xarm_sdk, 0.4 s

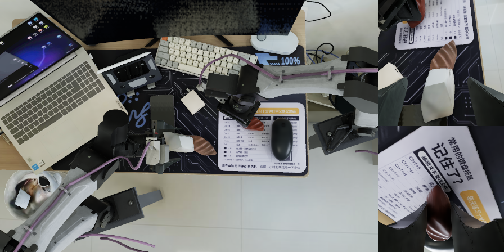R 119 -97 770, -12 18 -98, 62 -75 -22, 27. L 108 108 866, -27 -88 -39, -92 35 -16, 80. Camera -4 7 1724, 17 6 -98, -32 -94 -12
right.set_servo_cartesian([119.1, -96.8, 769.6, -167.5, -1.3, 39.2])
right.set_gripper_position(267)
left.set_servo_cartesian([107.6, 107.7, 866.0, -157.9, -64.8, -131.2])
left.set_gripper_position(783)

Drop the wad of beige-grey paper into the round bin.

right.set_servo_cartesian([118.4, -94.3, 766.2, -167.1, -2.6, 40.0])
left.set_servo_cartesian([107.8, 107.8, 865.9, -158.2, -64.8, -131.0])
left.set_gripper_position(785)
